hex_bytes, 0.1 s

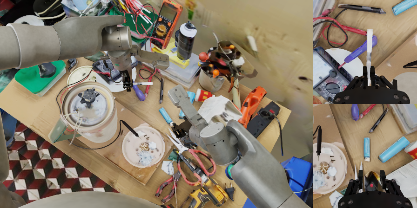R 78 819 308, -25 82 52, 85 -7 53, 33. L -89 835 461, 8 100 4, 4 4 -100, 5. Camera 937, 0 91 42, 100 0 0

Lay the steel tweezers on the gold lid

81080884280080080087C7927CF7DE82A7EC7A7FFF
